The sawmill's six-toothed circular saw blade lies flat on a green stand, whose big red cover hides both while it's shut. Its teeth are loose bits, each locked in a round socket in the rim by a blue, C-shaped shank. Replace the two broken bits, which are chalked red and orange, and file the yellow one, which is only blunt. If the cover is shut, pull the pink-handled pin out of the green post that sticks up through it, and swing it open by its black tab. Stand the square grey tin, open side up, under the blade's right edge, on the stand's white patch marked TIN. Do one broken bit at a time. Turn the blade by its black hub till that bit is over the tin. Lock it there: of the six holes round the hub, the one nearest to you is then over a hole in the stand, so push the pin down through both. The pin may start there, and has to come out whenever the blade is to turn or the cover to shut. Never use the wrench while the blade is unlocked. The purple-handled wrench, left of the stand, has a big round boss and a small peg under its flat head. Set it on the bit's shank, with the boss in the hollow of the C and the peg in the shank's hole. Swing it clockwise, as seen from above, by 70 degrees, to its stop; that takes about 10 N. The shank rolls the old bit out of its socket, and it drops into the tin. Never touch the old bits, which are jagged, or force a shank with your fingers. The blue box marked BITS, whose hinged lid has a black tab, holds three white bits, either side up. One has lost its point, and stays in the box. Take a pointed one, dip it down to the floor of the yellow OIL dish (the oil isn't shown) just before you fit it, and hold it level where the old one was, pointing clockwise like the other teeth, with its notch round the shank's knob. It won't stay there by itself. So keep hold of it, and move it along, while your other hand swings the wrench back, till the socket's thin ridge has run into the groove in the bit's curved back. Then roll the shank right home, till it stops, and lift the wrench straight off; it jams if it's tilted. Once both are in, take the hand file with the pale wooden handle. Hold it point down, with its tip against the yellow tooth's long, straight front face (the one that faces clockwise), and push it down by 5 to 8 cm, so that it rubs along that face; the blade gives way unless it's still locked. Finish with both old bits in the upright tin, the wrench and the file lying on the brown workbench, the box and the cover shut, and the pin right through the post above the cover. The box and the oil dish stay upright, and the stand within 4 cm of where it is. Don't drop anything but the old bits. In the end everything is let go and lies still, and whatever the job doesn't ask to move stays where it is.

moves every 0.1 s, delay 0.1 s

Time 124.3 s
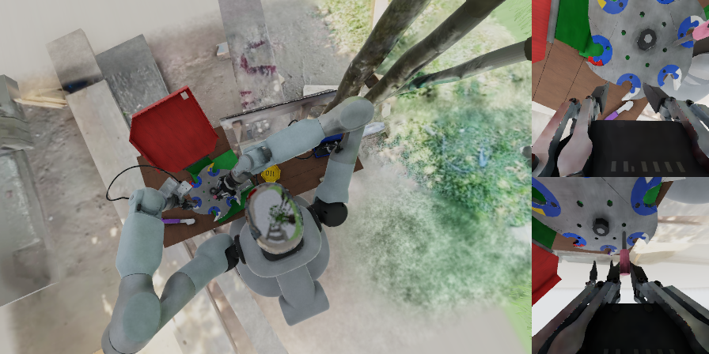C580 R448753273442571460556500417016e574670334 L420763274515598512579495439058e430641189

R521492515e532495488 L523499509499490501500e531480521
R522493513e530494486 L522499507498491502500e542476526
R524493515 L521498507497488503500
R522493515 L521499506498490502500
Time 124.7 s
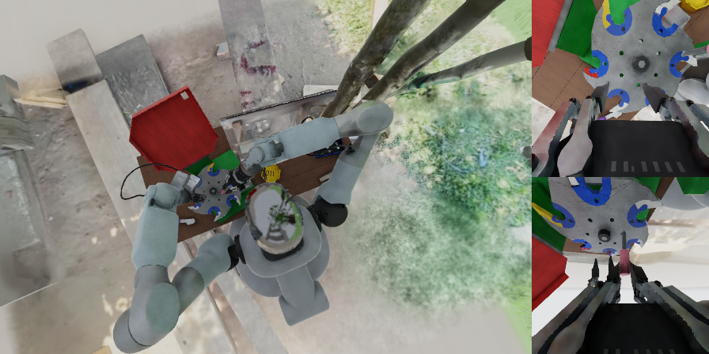C580 R458749279442571460556500417016e587670330 L430762279511598513589496455058e441635196

R512496508 L512500502499495501500e529490514
R510497506 L510500500498496502500e531491514
R512497507e514495489 L509499501498494502500
R511496508e514494488 L510499502499495502500
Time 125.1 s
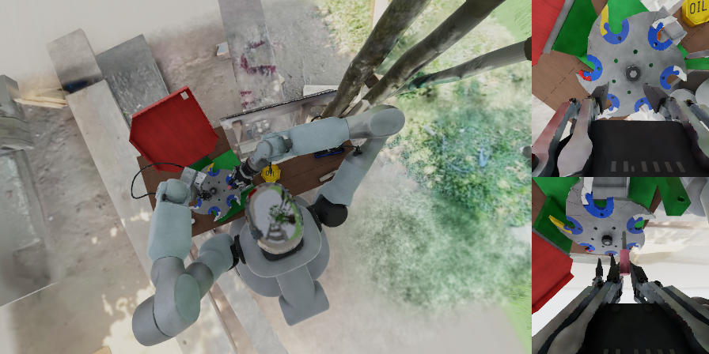C580 R464747283442571460556499417016e595671327 L435761281508599513594497465058e452631201

R509497506 L508499501499496501500
R507498504 L507499500499497501500
R506499504 L505499501499497501500
R506499503 L504499500
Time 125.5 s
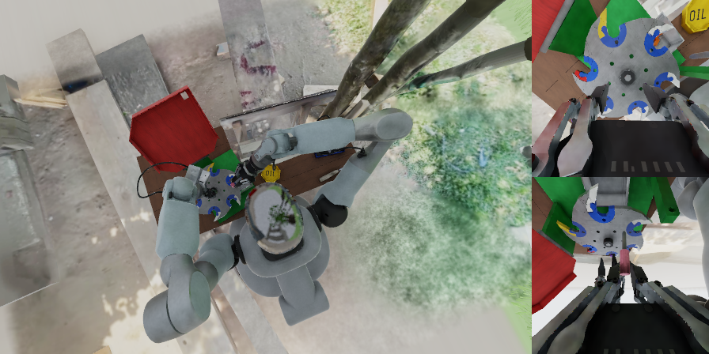C580 R467746286442571460556500417016e600670324 L439761282505599512596498470058e457630203

R505499503e505495493 L504499500499498501500
R505499503e505494493 L504499501
R505499503 L503499501500498501500e499500498
R503499502 L503499501e496501497
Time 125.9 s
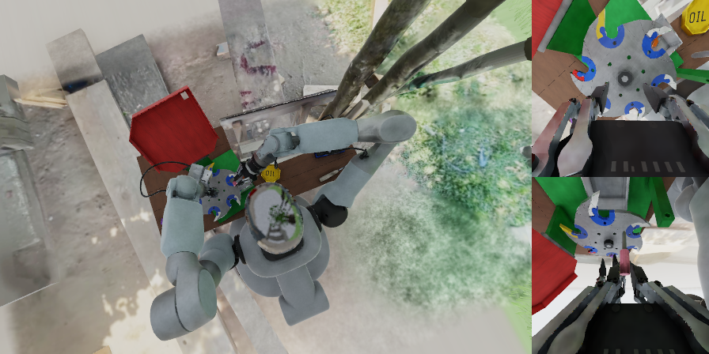C580 R469745287442571460556500417016e602669322 L440760282504599511596499473058e460630204

L503500500
hold
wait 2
L500513500499500500494
L500526501499499500494
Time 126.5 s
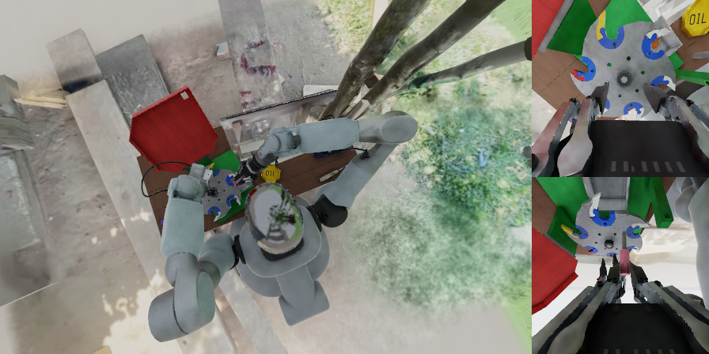C580 R469745287442571461556500417016e603670322 L441761283503599511597500474058e459630205

L501530498499500500489
L501526497499500500492e471501517
L501515497499500499460e475502506
L504505498499500499460
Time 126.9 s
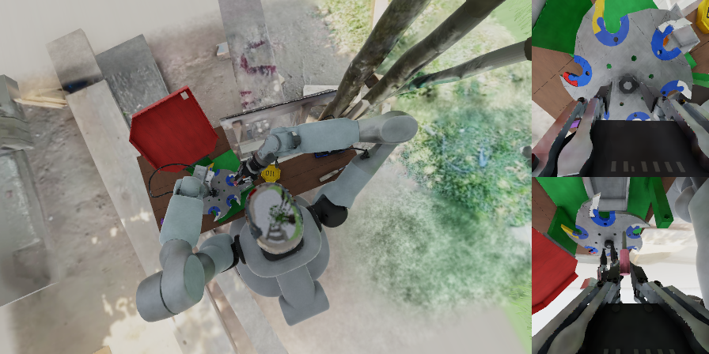C580 R469745287442571461556500417016e603670322 L440771283503599511597500474043e453629212

L500500500500500500463
L500500500500500500468
L500500500500500500468
L500500500500500500468
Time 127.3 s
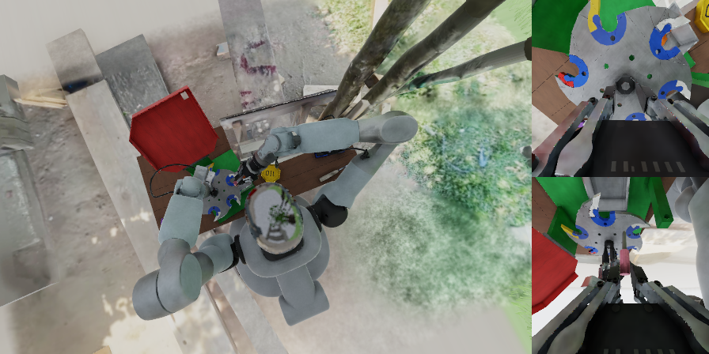C580 R469745287442571461556500417016e603670322 L441771283503599511597499474033e450630213

L500500500500508500490
L500500499500516500490
Re499494496 L500500500500518500490
Re499493495 L500500500500518500490
L500500500500518500490
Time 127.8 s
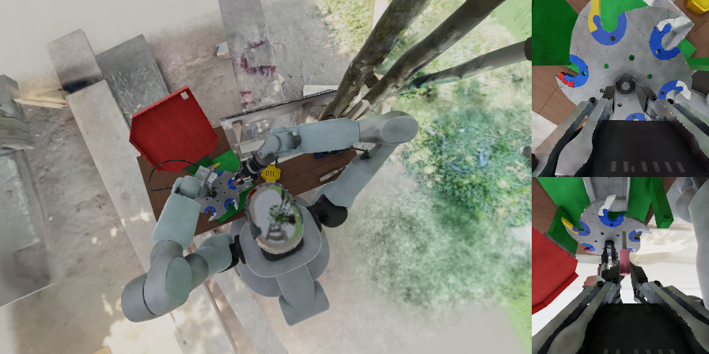C580 R469745287442571461556500417016e603669321 L441771283506599510588500453033e444631211

L500500500500518500490
L500500500499518500490
L499500500499518500490
L499500500500518500490
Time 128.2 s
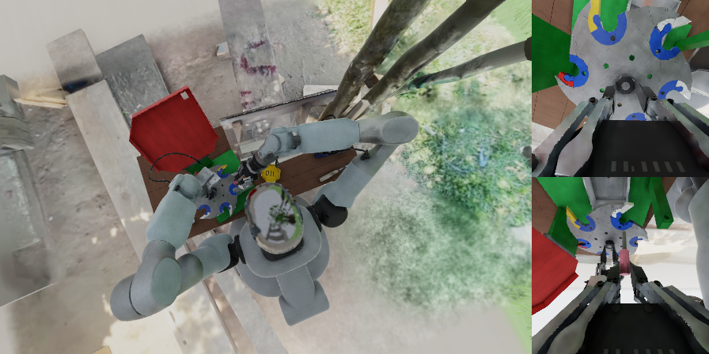C580 R469745287442571461556500417016e603668321 L441771283508599508572500431033e438633211

L499500500500518500490
L499500500500518500490
L499500500500518500490
L499500500500518500490
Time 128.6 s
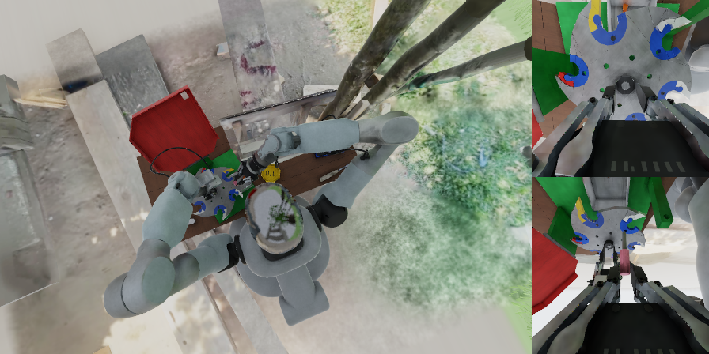C580 R469745287442571461556500417016e602668321 L442771283510599505550500413033e434634211

L499500500500518500490
L499500500500518500490e486506503
L499500500500519500490e485506504
L499500501499519500490
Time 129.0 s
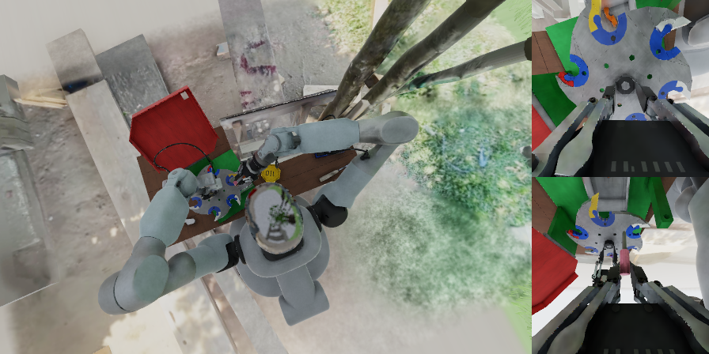C580 R469745287442571461556500417016e602668321 L442771283511599503524500403033e429636212

Re500495497 L499501501499518501490
Re499495497 L499501501500518501490
L499500501501518500490e486507502
L499500501500518500490e485508502
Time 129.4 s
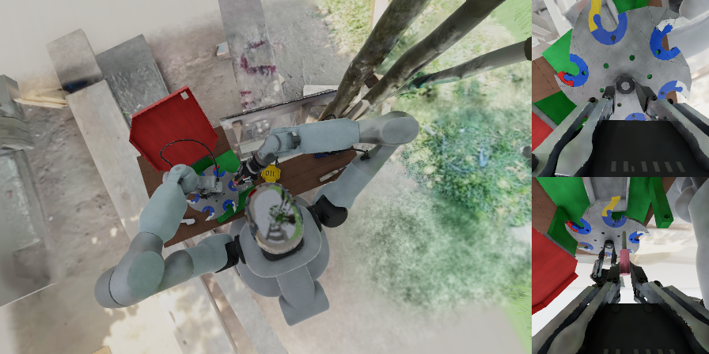C580 R469745287442571461556500417016e602667320 L442771283511599499496499400033e426637215

L499500501500518500490
L499500501500518500490
L499500501500518500490
L499500501500519500490
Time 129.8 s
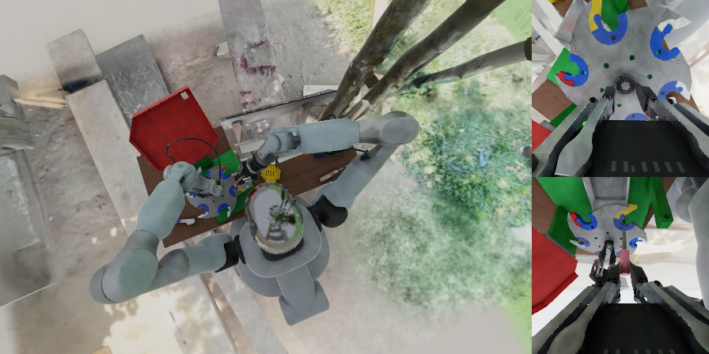C580 R469745287442571461556500417016e602667320 L442771282510599496469499405032e421640216

L499500501500519500490
L499500502500518500490
L499500502500518500490
L499500502501518500490e485510503
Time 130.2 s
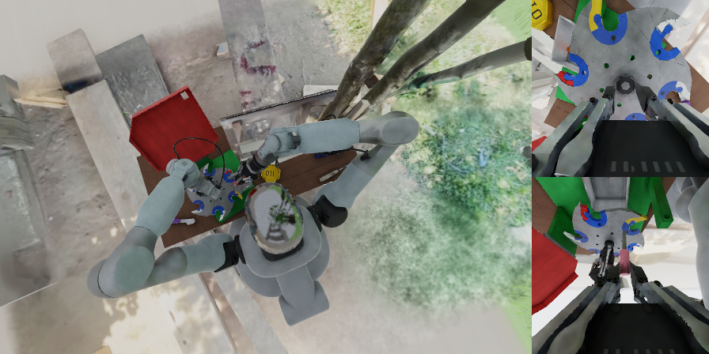C580 R469745287442571461556500417016e602667320 L442771282509599493444499417032e418642218

L499500502501518500490e482512502
L499500502500510500490
L499500502
L499500502500500500519
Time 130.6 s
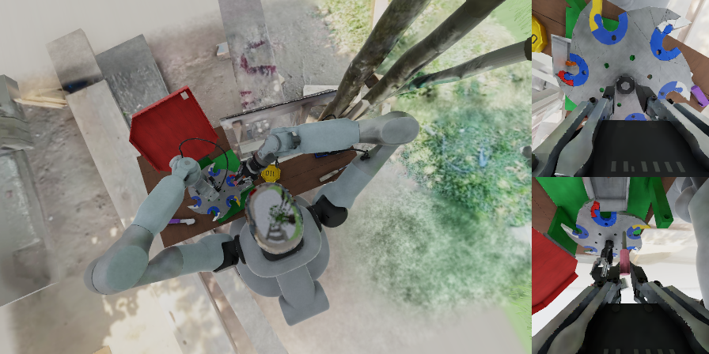C580 R469745287442571461556500417016e602667320 L442771282508599491429499430032e413645218

L499500502501500500519
L499500502501500500516
L499500500500500500506
hold
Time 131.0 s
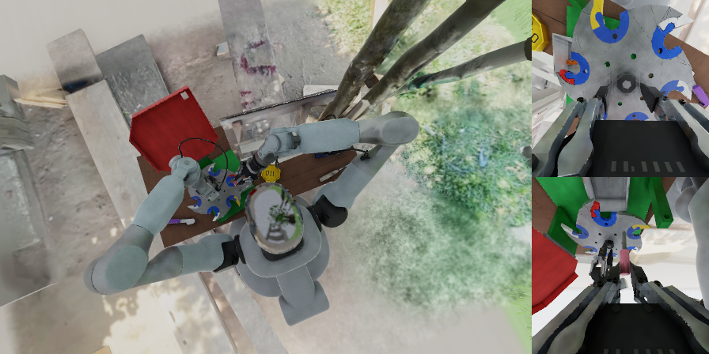C580 R469745287442571461556500417016e601666320 L442771283508599492429500430049e413645218

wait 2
R488504492 L499490499
R476508485 L499480500500499501500
R478508485 L498481503
R477507486 L491483499503496503505e495506476
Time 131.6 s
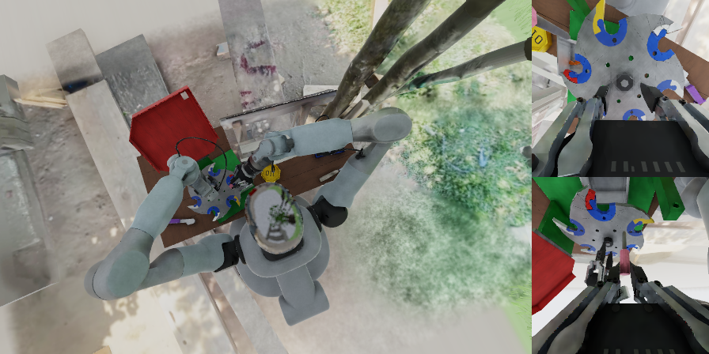C580 R464747283442571461556499417016e594664322 L442767282507599491429499429050e414644214

R472507484 L484483494504492504505e493510464
R477507485 L488486494504493502500
R479507487 L481493489503491502507
R477507487 L475497486502490503506
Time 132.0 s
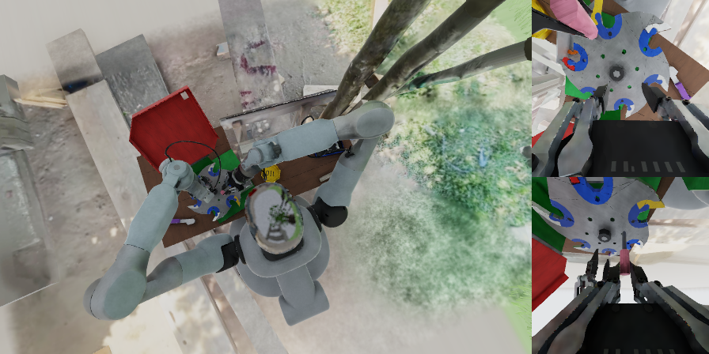C580 R454751277442572461556500417016e581661325 L436760280504600497437500423055e414646204

R479507487 L475498486501491503500
R488503493 L486499492501495501500
R494503497 L489500493501496501500
R495505499 L487500492500496501500
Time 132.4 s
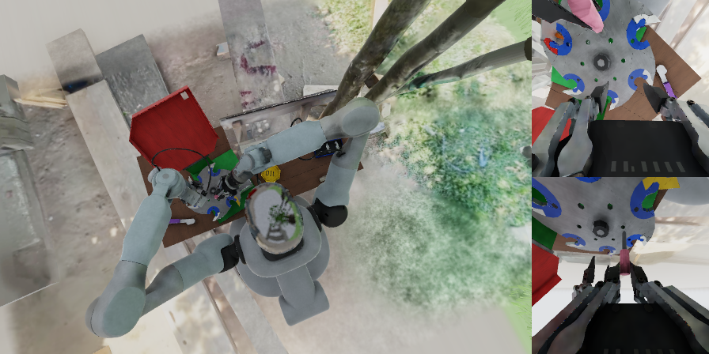C580 R448753273442572461556500417016e571660327 L427760275501600499446500416059e414649194

R497506498 L487499493500496501500
R498505500 L489499495501497501500
R498504500 L491499496501497501500e508497493
R498504500 L494500496e509495496
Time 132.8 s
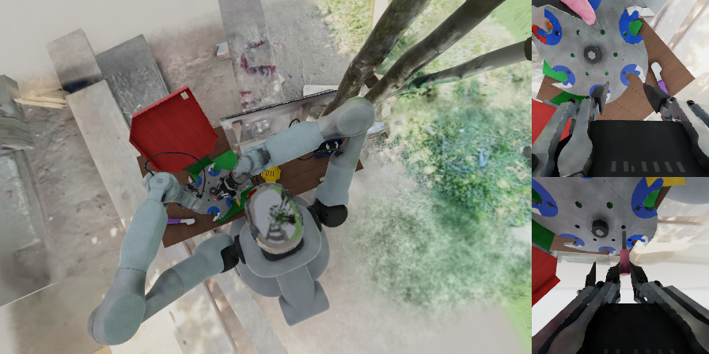C580 R447755273442571460556500417016e570660328 L423759273499600500450500414059e414651190

R499503500 L495500496500498500500
R499503501 L495500497
R499503501 L495500498500498501500
R499503500 L495500498
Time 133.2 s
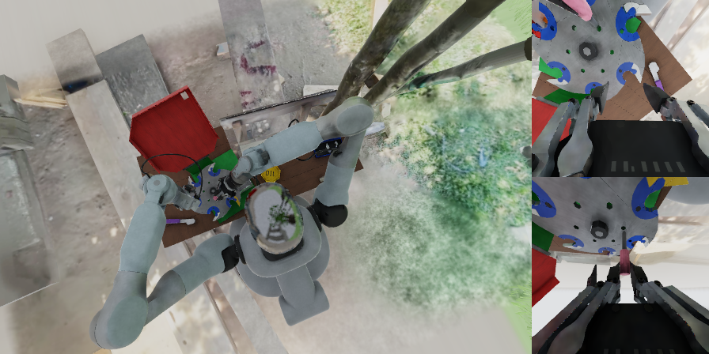C580 R447756272442571460556500417016e569661328 L421759272499600500452500412059e416650188

R498503500 L495499497
R499502500 L497500498e505497498
Le505496500
hold
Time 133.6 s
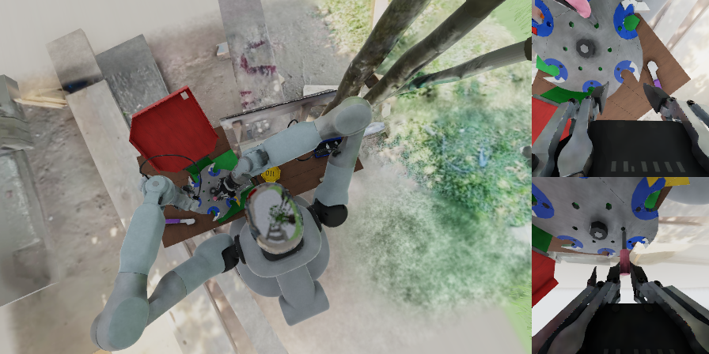C580 R447757272442571460556499417016e568661328 L420759271499600500453499412059e417649188

hold
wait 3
R499502500
R499505500501501499490
R500504499
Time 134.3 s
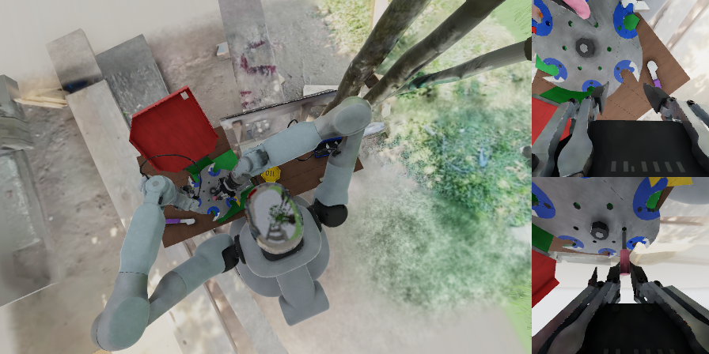C580 R446757272442572461556500417016e567661328 L419759271499600500453499412059e418649188

R501502498
R500501499
hold
R500501499
R500503500
R500505500
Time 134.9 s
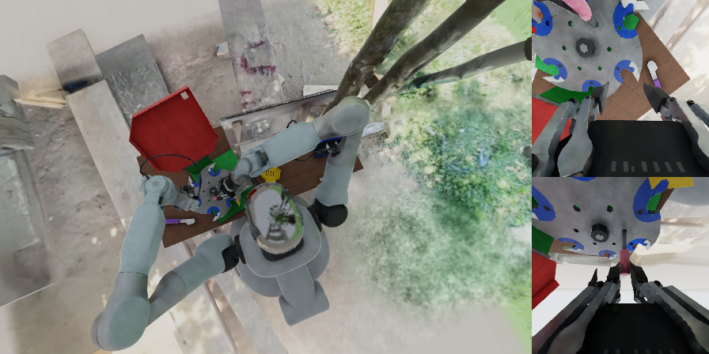C580 R446759272442572462555500417016e566661328 L419759271499600500453499412059e418649188

R500506500
R501505499
R501503500
hold
